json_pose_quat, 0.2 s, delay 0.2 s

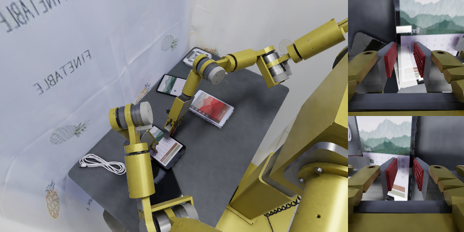R 465 94 44, 8 48 -88, -1 -88 -48, 26. L 467 212 46, -8 -20 -98, -3 -98 20, 26. Camera 187 444 876, 32 -44 -84, -82 -58 0
{"right": {"position": [0.465, 0.094, 0.044], "rotation": [0.247, -0.968, 0.017, -0.039], "gripper": 0.026}, "left": {"position": [0.467, 0.212, 0.046], "rotation": [0.102, 0.994, -0.020, -0.038], "gripper": 0.026}}

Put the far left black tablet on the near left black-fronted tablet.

{"right": {"position": [0.456, 0.109, 0.046], "rotation": [0.265, -0.963, 0.018, -0.038], "gripper": 0.024}, "left": {"position": [0.457, 0.222, 0.047], "rotation": [0.104, 0.994, -0.021, -0.038], "gripper": 0.024}}
